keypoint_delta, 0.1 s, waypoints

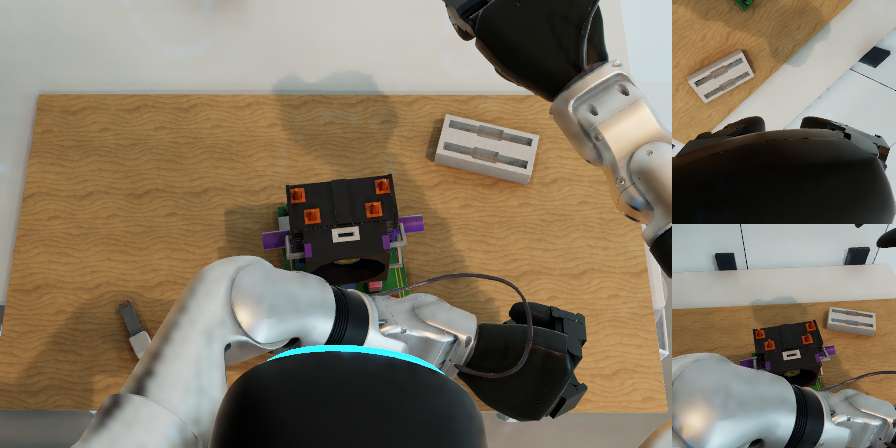R 123 606 414, -23 89 40, -73 -43 53, 27, tips -30 66 135, -29 100 127, -56 40 57. L 194 800 204, 49 70 52, 71 2 -70, 4, tips -2 77 128, 2 88 130, 43 42 57. Camera 859, -1 92 38, 100 1 0

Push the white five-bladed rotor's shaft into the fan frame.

R500499500503504495495499502t500500500i500499500m500500500 L503496501497498504503499498i500500500
